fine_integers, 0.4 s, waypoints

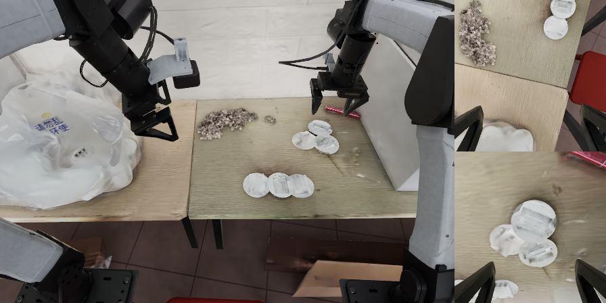R 426 -229 92, -6 6 -100, -1 -100 -6, 80. L 267 139 213, 14 -36 -92, -95 -30 -2, 97. Camera -86 5 552, 62 4 -78, 4 -100 -2
42554,-22912,9206,-30839,140,951,7966,26717,13857,21259,23223,-17098,4884,9718

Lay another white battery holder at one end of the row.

43515,-22951,5744,-30321,7006,2226,8064,25958,18474,26586,22199,-15916,6332,9820
